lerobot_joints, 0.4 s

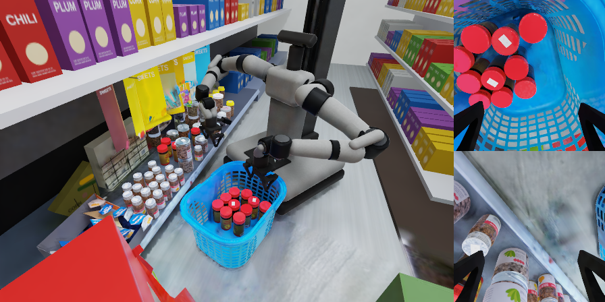R joints -25 79 -34 -138 -36 -45 -75, 306 -175 150, 2 0 -100, -1 100 0, 89. L joints -4 74 -7 -142 -24 -51 -92, 301 188 147, 0 1 -100, 0 100 1, 89. Camera 781 687 761, -45 -69 -56, -84 55 0
{"right_j1.pos": -25.3, "right_j2.pos": 79.3, "right_j3.pos": -33.9, "right_j4.pos": -138.5, "right_j5.pos": -36.5, "right_j6.pos": -45.2, "right_j7.pos": -75.5, "right_grip.pos": 99, "left_j1.pos": -4.2, "left_j2.pos": 74.0, "left_j3.pos": -7.2, "left_j4.pos": -142.1, "left_j5.pos": -24.2, "left_j6.pos": -51.2, "left_j7.pos": -92.2, "left_grip.pos": 99}

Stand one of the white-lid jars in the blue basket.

{"right_j1.pos": -25.3, "right_j2.pos": 79.3, "right_j3.pos": -33.9, "right_j4.pos": -138.5, "right_j5.pos": -36.5, "right_j6.pos": -45.2, "right_j7.pos": -75.5, "right_grip.pos": 99, "left_j1.pos": -9.5, "left_j2.pos": 82.9, "left_j3.pos": -6.9, "left_j4.pos": -131.7, "left_j5.pos": -24.6, "left_j6.pos": -55.7, "left_j7.pos": -92.6, "left_grip.pos": 99}
